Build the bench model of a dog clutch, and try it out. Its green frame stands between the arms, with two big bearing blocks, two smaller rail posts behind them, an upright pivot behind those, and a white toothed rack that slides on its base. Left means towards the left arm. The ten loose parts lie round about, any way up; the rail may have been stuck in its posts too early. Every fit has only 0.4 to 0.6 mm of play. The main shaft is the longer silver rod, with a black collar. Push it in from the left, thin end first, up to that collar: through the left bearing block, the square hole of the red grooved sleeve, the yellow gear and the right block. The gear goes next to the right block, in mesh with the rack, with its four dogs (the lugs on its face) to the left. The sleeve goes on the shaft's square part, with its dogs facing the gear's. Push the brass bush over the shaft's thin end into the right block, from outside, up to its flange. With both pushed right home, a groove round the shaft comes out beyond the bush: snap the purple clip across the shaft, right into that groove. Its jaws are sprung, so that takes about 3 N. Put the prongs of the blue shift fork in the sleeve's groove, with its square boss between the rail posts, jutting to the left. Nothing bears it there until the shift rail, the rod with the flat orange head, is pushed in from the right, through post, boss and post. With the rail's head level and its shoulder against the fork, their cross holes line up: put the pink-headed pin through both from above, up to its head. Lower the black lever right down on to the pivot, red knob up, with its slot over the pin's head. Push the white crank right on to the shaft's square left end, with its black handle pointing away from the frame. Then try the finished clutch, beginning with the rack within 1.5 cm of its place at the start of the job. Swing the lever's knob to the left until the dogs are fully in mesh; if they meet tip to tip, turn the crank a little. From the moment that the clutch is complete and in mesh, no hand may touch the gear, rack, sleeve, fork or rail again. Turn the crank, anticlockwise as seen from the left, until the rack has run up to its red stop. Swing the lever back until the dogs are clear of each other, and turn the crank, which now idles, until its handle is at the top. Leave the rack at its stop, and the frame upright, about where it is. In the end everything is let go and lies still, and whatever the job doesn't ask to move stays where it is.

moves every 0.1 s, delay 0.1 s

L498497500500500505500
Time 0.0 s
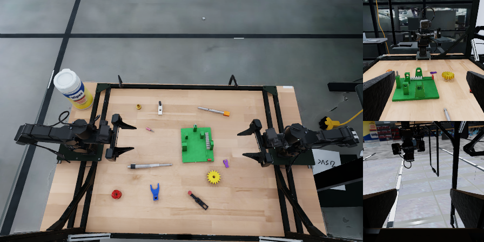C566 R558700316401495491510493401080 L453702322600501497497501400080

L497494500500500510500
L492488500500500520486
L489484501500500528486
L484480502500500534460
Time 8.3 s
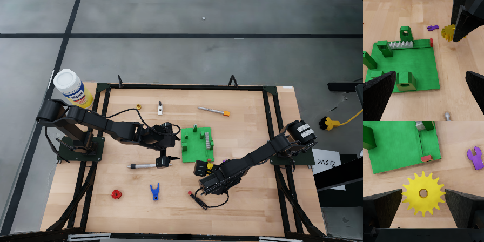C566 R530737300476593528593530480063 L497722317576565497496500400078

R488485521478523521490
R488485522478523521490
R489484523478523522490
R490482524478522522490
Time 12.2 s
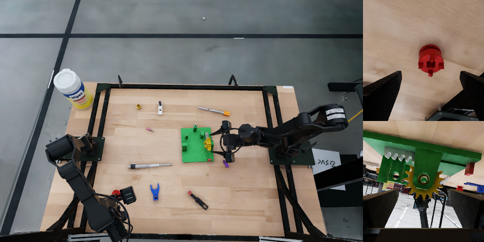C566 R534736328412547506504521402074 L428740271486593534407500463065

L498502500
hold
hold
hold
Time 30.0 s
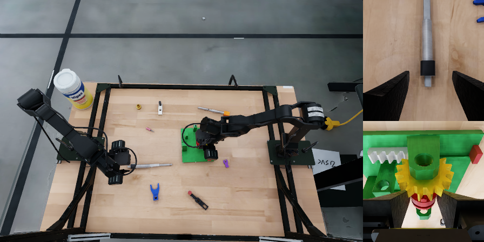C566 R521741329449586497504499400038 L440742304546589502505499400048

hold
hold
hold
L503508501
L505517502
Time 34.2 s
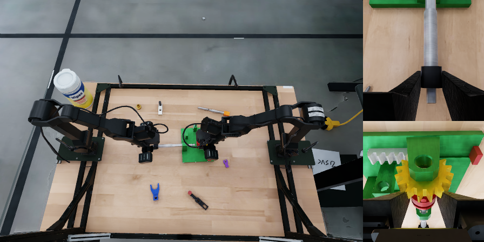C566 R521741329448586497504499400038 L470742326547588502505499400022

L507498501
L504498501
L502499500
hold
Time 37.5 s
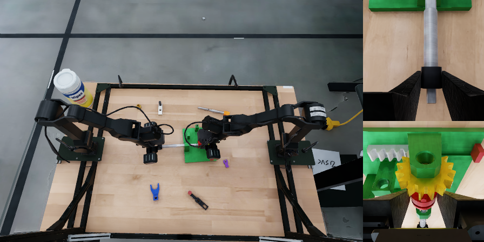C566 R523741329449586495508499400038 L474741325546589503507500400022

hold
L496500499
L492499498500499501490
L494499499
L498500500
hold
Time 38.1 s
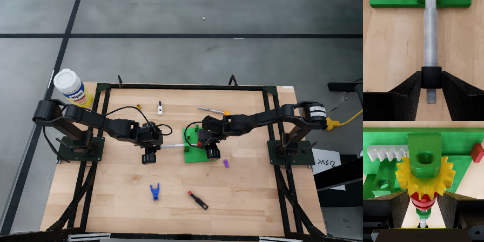C566 R523741329448586495508499400038 L472741325545589503507500400022

hold
R502500500 L503500500
R505501500 L506500501
R504502500 L508500501
R502501500 L509500501
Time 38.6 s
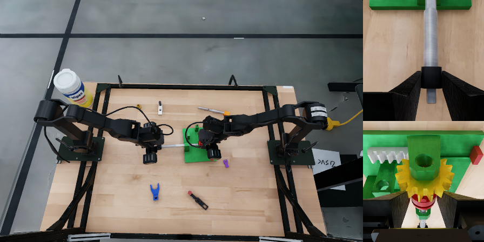C566 R524741329448586495508499400038 L474741325545589503507500400022

L506500500
hold
hold
hold
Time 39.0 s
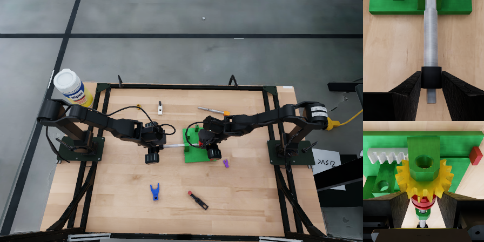C566 R524741329448586495508499400038 L476741325545589503508500400022

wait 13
L508499501499500500505
L515500502
L518500502
L518500502
L515501502
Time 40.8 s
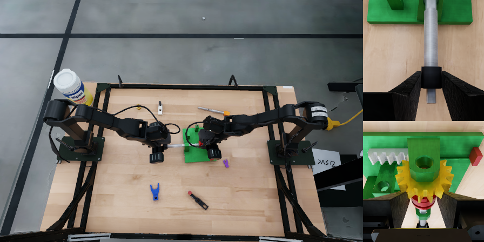C566 R524741329448586495508499400038 L481741326545589502508499400022

L512500501
L510500501
L510500501
L510500501
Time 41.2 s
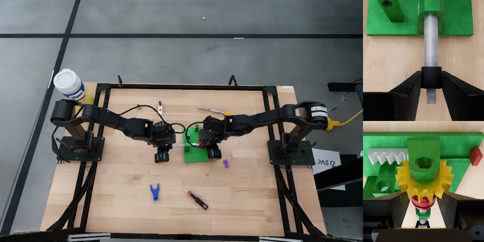C566 R524741329448586495508499400038 L486741326545589502508499400022

L511499501
L511500502
L509501501
L505501501
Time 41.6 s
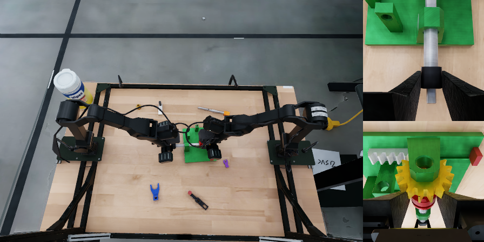C566 R524741329448586495508499400038 L491741326545589502507499400022

hold
hold
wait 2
L507500501
L514499501
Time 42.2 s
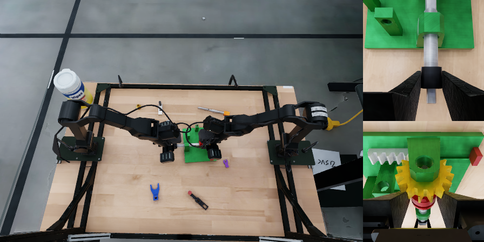C566 R524741329448586495508499400038 L492741326545589502507498400022

L518499502
L519499502
L515500501
L510500501
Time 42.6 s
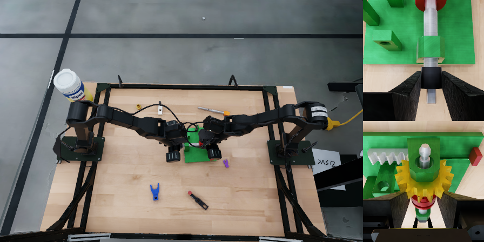C566 R524741329449586495508499400038 L499741327545589502507498400022

L505500501
hold
hold
hold
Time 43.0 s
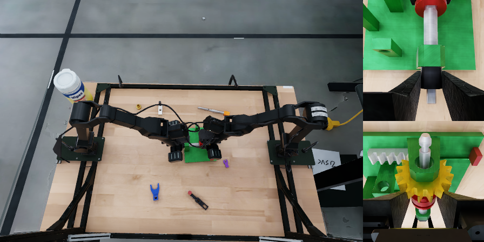C566 R524741329449586495508499400038 L501741327545589502507498400022

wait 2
R500501500500500500514 L500500500501500500514
R499500501500500500513 L500500500501500500512
R502494500500500500508 L498491500501500500508
R504487500 L495483499
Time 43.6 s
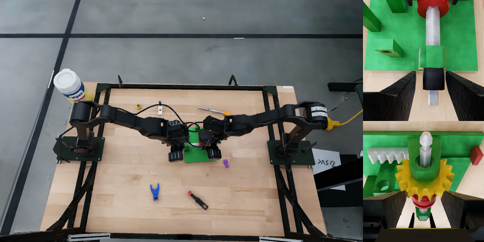C566 R524741329448585495508499400049 L501741328545589503508500400033

R505485501 L487479515500496501500
R504487501 L481480531500493502500
R502493500 L473488547500489504500
L468495553500488505500
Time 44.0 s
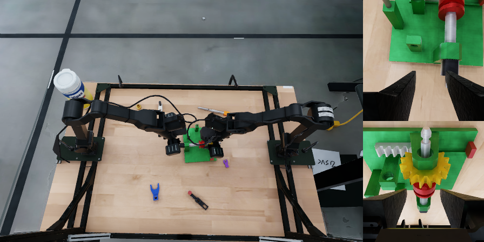C566 R525736329448585495508499400050 L496734336543590506515500401033

L462499554499487505500
L459500552499486504500
L455502548499485504505
L453502545499485505505
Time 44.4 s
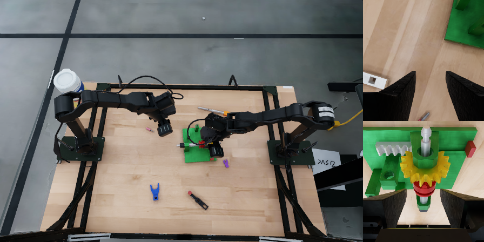C566 R525735329448585495508499400050 L481733358535593513533501406034

L449503541498485505505
L447504539498485504500
L445506533497485504500
L444508528497484504500
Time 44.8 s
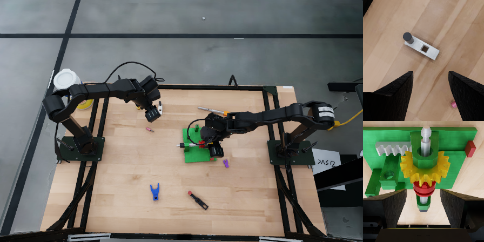C566 R525735329448585495508499400050 L461734375526595517553501415039

L452510520497486503500
L460512514497489502500
L476512508498494501500
L487512505499497501500
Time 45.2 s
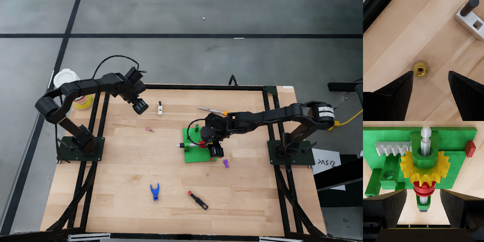C566 R525735329448585495508499400050 L443738383519597517567500426039

L496507501
L498503500
hold
hold
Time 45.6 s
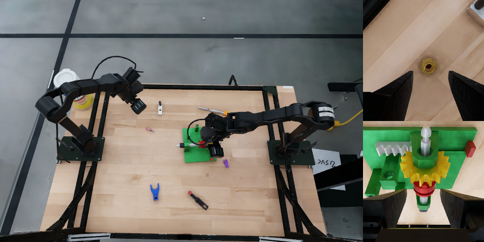C566 R525735329448585495508499400050 L441740384519597517568500427039

hold
L501508501
L502516502
L502520502
L502518503
L502515502
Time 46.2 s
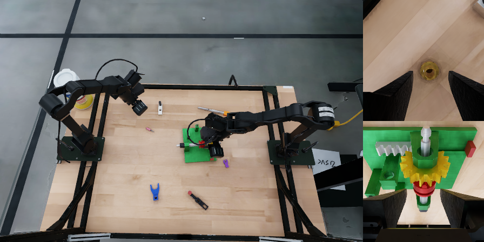C566 R525735329448585495508499400050 L442746384519597517568500427039

L502513501
L501507501500500500467
L500502501500500500467
L500500500500500500478
